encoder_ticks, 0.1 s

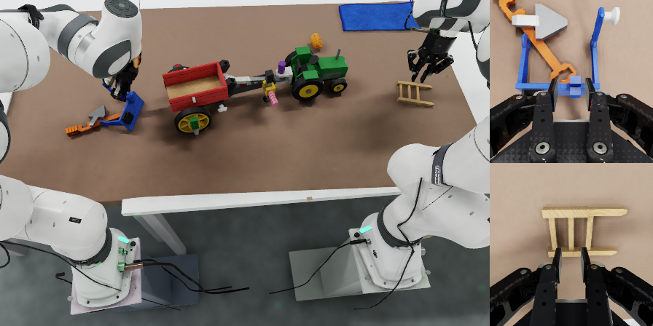R joints -58 4 38 -128 -4 122 -3, 455 -584 75, -18 4 -98, -24 -97 1, 25. L joints -21 -13 -3 -145 23 130 -108, 428 346 92, 8 29 -95, 96 -26 0, 35. Camera -235 17 914, 44 -3 -90, -6 -100 0
1386,2093,2479,593,2005,3431,2019,25,1808,1900,2009,393,2310,3531,815,35

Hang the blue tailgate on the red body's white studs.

1386,2093,2479,591,2006,3434,2018,26,1815,1938,2005,404,2337,3548,789,36
